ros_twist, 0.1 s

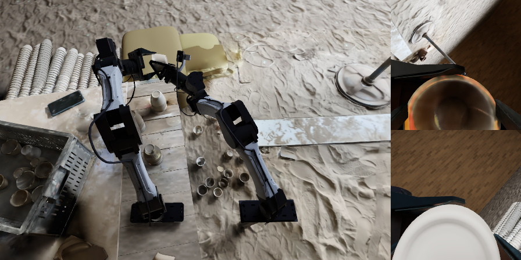R 526 210 247, 47 81 35, 70 -10 -71, 68. L 527 213 248, 52 -77 -37, 71 16 69, 68. Camera -115 50 892, 47 1 -88, -1 -100 -2

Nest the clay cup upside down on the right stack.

right_twist: {linear: {x: 0.002, y: -0.002, z: 0.005}, angular: {x: 0.00, y: 0.00, z: 0.00}}
right_gripper: {position: 0.066}
left_twist: {linear: {x: 0.000, y: 0.000, z: 0.000}, angular: {x: 0.00, y: 0.00, z: 0.00}}
left_gripper: {position: 0.094}
